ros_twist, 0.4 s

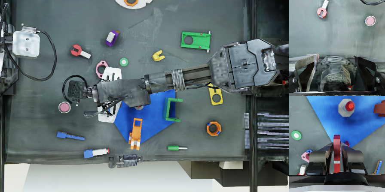R -100 47 68, 0 -2 -100, -99 14 0, 14. L -5 290 244, 1 -7 -100, -100 0 -1, 63. Camera -122 0 852, 3 -6 -100, 0 -100 6

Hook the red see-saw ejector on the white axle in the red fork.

right_twist: {linear: {x: -0.001, y: 0.001, z: 0.000}, angular: {x: 0.00, y: 0.00, z: 0.00}}
right_gripper: {position: 0.000}
left_twist: {linear: {x: 0.000, y: 0.000, z: 0.000}, angular: {x: 0.00, y: 0.00, z: 0.00}}
left_gripper: {position: 0.063}
